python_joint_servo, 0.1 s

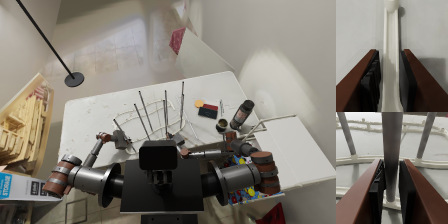R joints -60 85 5 -79 -43 57 93, 421 -6 77, 81 46 -35, 49 -87 -1, 12. L joints -80 -82 98 -107 -35 74 53, 389 307 23, 18 -54 -83, -95 -30 -1, 15. Camera -151 -38 1366, 52 2 -85, -1 -100 -3
right.servo_j([-1.054, 1.481, 0.096, -1.372, -0.753, 0.996, 1.624])
right.gripper.move(0.012)
left.servo_j([-1.401, -1.429, 1.706, -1.871, -0.607, 1.283, 0.927])
left.gripper.move(0.015)

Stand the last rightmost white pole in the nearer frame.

right.servo_j([-1.054, 1.480, 0.095, -1.371, -0.750, 0.993, 1.625])
right.gripper.move(0.006)
left.gripper.move(0.008)
